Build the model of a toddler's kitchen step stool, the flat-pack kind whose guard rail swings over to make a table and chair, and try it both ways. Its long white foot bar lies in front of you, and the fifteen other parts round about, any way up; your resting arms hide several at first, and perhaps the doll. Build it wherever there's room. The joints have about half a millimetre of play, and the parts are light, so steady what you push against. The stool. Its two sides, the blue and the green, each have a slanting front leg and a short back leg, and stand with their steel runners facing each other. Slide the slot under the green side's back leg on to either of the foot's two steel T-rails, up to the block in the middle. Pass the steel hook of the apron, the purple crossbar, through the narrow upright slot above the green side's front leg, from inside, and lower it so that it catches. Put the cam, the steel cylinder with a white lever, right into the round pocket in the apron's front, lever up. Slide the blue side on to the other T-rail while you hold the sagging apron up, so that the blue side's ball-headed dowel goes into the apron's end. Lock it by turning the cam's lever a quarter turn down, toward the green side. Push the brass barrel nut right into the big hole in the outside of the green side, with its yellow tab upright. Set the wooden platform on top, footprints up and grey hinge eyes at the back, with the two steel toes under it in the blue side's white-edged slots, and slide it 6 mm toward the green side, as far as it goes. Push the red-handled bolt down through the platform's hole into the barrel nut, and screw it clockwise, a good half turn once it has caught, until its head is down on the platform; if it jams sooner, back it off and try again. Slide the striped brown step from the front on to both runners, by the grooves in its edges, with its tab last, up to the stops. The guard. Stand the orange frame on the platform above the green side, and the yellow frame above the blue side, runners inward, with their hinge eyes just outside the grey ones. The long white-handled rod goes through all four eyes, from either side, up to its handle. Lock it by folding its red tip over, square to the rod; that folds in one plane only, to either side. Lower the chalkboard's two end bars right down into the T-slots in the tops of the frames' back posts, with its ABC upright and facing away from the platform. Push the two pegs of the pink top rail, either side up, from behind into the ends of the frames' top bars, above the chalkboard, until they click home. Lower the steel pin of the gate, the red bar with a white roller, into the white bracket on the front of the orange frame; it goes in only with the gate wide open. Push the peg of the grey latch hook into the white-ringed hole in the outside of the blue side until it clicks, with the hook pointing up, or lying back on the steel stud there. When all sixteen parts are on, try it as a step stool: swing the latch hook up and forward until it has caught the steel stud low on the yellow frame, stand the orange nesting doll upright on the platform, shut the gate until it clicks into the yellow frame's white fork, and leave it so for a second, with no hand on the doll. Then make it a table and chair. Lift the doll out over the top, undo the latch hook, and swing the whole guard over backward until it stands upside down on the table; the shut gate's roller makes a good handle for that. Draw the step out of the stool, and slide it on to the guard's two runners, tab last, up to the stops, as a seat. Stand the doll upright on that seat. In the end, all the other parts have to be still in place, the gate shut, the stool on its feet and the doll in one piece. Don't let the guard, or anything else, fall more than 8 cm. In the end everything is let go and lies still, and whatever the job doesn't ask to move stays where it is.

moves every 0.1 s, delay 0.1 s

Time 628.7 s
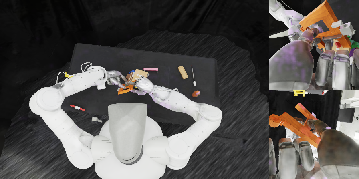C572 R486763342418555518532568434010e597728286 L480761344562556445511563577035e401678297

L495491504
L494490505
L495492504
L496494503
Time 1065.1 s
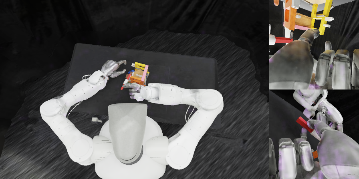C572 R479760342401506515493400499009e587697300 L480764379573560531504450586031e387724293

R498507501499501500494
R498507501
R498507500
R499506500499501500494
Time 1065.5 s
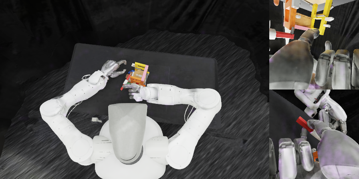C572 R478763342402507516493400500009e586699301 L480764379573560531504450586031e387724293

R499505500
R499505500
R498504500
R499504500
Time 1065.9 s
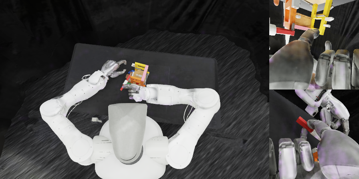C572 R477765342402507517493400501009e585700302 L480764379573560531504450586031e387724293

R499503500
R499503499
R499503499
R499504500499501500494
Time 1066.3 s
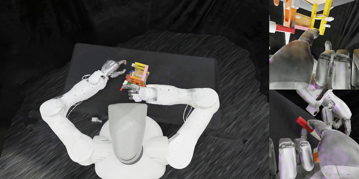C572 R477767342402507517493400501009e584701302 L480764379573560531504450586031e387724293

R499504500
R499503500
R499503500
R499504500
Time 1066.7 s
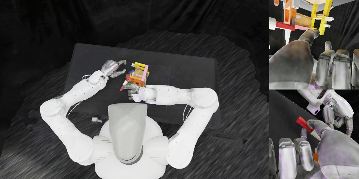C572 R477768343402507518493400502009e584701303 L480764379573560531504450586031e387724293

R500504500
R500503500
hold
hold
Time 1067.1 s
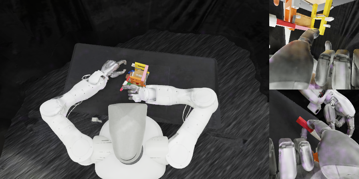C572 R477769343402507518493400502009e584702303 L480764379573560531504450586031e387724293

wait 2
R500502500498500500494
R500503500497500500494
R500503500
R500503500498500500494
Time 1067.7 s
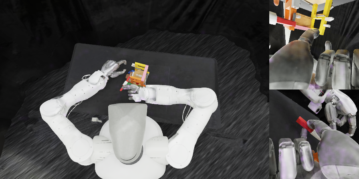C572 R477770343402507518493400504009e583702303 L480764379573560531504450586031e387724293

R500503499497500499494
R500502499
hold
hold
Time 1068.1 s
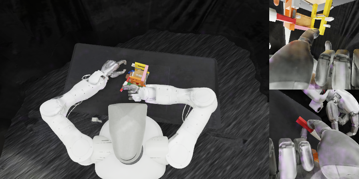C572 R477771343402509518493401507009e583702303 L480764379573560531504450586031e387724293

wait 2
R500500501499500500494
R500500501498500501494
R500501500
hold
R500501501
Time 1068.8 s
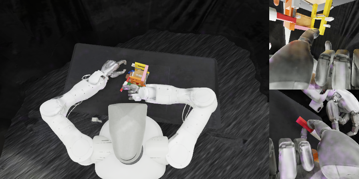C572 R477771343402508517493401509009e583703303 L480764379573560531504450586031e387724293

R500501501
R500502500
R500502500
hold
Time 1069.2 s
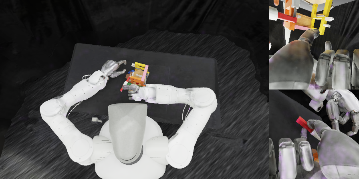C572 R477771343402508518493401509009e583703304 L480764379573560531504450586031e387724293

R501502500
R501502499
R500502499
R499502499
R499502499
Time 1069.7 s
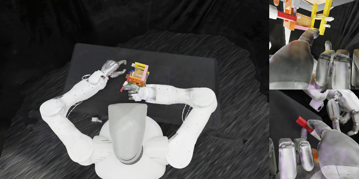C572 R477772343402508518493401509009e583703304 L480764379573560531504450586031e387724293

R500502500
R500502501
R500502501
hold
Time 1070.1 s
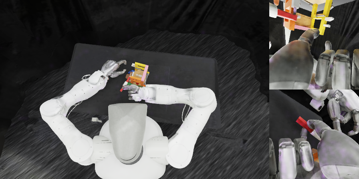C572 R477773343402508518493401508009e583703304 L480764379573560531504450586031e387724293

R500502500
hold
R500502499
hold
